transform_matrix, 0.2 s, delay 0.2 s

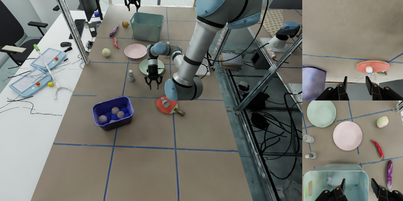R 558 -346 316, 0 -1 -100, 98 -19 0, 70. L 352 365 80, -9 78 -62, -99 -13 -2, 52. Camera 369 1119 988, 0 -58 -82, -100 -2 1
right matrix: 0.195 0.981 0.003 0.558 0.981 -0.195 -0.008 -0.346 -0.008 0.004 -1.000 0.316; gripper: 0.070
left matrix: 0.095 -0.991 -0.094 0.352 -0.617 -0.133 0.775 0.365 -0.781 -0.016 -0.624 0.080; gripper: 0.052

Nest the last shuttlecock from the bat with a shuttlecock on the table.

right matrix: 0.195 0.981 0.002 0.558 0.981 -0.195 -0.007 -0.346 -0.006 0.004 -1.000 0.316
left matrix: 0.259 -0.918 -0.301 0.295 -0.592 -0.397 0.701 0.405 -0.763 -0.003 -0.646 0.070
